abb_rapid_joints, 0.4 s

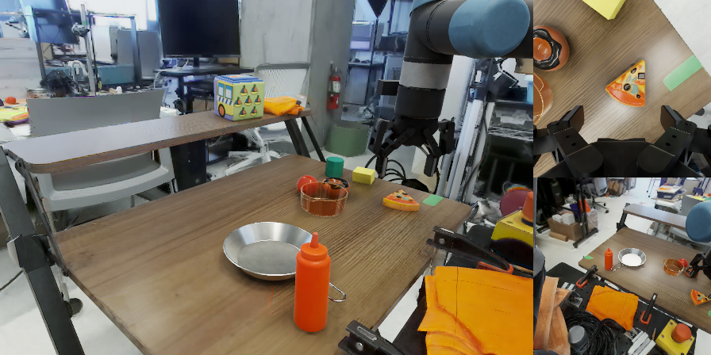R joints -222 -68 118 -140 -90 -1, 472 -240 74, 0 0 -100, -65 -76 0, 85. Camera 245 400 302, 62 -70 -37, -74 -67 4
MoveAbsJ [-221.6,-67.7,117.9,-140.3,-90.0,-0.9], vmax, fine, tool0;
g_MoveTo 85.0;

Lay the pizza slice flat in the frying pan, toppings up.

MoveAbsJ [-222.2,-64.7,116.4,-141.8,-89.9,-1.4], vmax, fine, tool0;
